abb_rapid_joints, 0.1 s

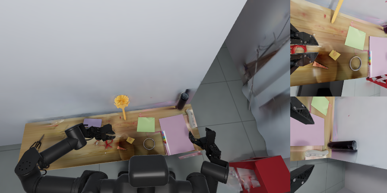R joints 25 -11 -32 -156 -3 72 42, 373 -332 218, 79 22 -57, 26 -97 -1, 108. L joints 48 94 24 -129 40 29 -33, 328 253 125, 13 -47 -87, -97 -24 -1, 21. Camera 52 -4 1353, 44 3 -90, 4 -100 -1
T_ROB_R: MoveAbsJ [24.9,-10.9,-32.4,-156.0,-3.4,72.2,42.4], vmax, fine, tool0;
T_ROB_R: g_MoveTo 108.0;
T_ROB_L: MoveAbsJ [47.6,94.3,23.7,-128.6,39.9,29.2,-33.3], vmax, fine, tool0;
T_ROB_L: g_MoveTo 21.0;

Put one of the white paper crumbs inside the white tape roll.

T_ROB_L: MoveAbsJ [53.5,117.1,29.9,-128.3,54.1,38.6,-22.2], vmax, fine, tool0;
T_ROB_L: g_MoveTo 20.6;
